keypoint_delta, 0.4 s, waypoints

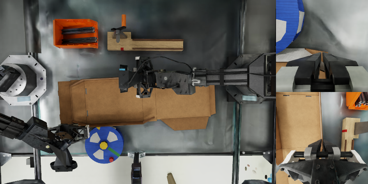R -5 818 33, -44 90 7, -2 -9 100, 2. L -245 813 -173, 0 100 0, -100 0 -5, 0. Camera 864, 1 100 -3, 100 -1 0

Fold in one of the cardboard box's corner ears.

R501505499504501505504502496 L520500538499500501499500502
